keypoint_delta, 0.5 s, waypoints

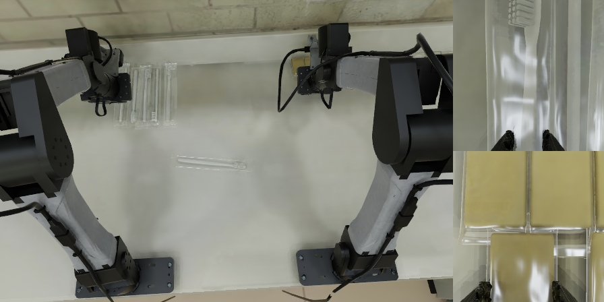R 209 686 485, -4 86 50, 100 1 7, 34. L -292 675 450, 0 90 43, 100 -2 4, 16. Camera 702, -2 92 39, 100 2 0

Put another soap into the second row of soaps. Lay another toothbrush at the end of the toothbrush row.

R501499503537501504469500499 L499509503479501497512500498
